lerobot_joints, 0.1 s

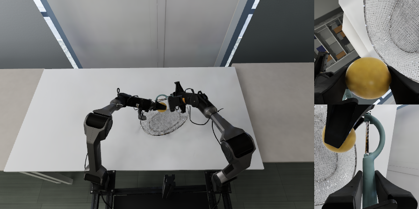R joints 25 95 -71 25 28 -107, 402 -70 209, 55 44 -71, 70 23 68, 20. L joints -18 120 -74 -84 66 -116, 367 -8 150, 0 -93 -37, 51 32 -80, 63. Camera -150 5 1058, 51 1 -86, 0 -100 -1
{"right_j1.pos": 25.5, "right_j2.pos": 95.1, "right_j3.pos": -70.5, "right_j4.pos": 24.8, "right_j5.pos": 28.5, "right_j6.pos": -107.0, "right_grip.pos": 20, "left_j1.pos": -17.8, "left_j2.pos": 119.7, "left_j3.pos": -74.4, "left_j4.pos": -84.0, "left_j5.pos": 66.0, "left_j6.pos": -116.4, "left_grip.pos": 63}

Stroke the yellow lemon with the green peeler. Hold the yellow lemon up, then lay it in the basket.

{"right_j1.pos": 23.8, "right_j2.pos": 100.4, "right_j3.pos": -75.6, "right_j4.pos": 25.3, "right_j5.pos": 32.0, "right_j6.pos": -107.0, "right_grip.pos": 0, "left_j1.pos": -18.6, "left_j2.pos": 117.1, "left_j3.pos": -71.0, "left_j4.pos": -79.9, "left_j5.pos": 62.6, "left_j6.pos": -113.0, "left_grip.pos": 22}
